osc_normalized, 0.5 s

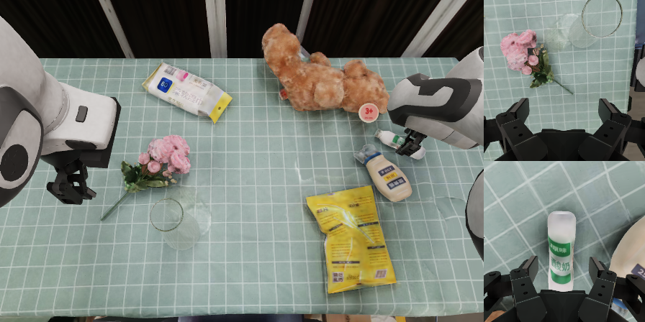R 557 -423 47, -1 0 -100, -90 44 1, 62. L 333 253 301, -1 1 -100, -100 -2 1, 85. Camera 163 0 814, 37 1 -93, 7 -100 2

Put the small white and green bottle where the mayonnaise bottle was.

[0.000, 0.004, -0.132, 0.000, -0.002, 0.004, 0.80, 0.000, 0.000, 0.000, 0.000, 0.000, 0.000, -1.00]
